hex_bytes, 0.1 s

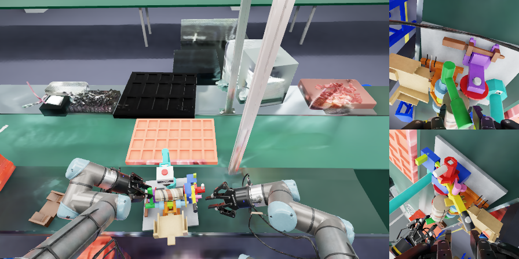R 60 804 350, -88 48 7, 29 64 -71, 30. L -197 833 408, 70 71 7, -26 17 95, 41. Camera 974, 0 73 68, 100 0 0

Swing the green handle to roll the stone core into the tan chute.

800800800800800800A9B8057CC7F280E7F68648B1
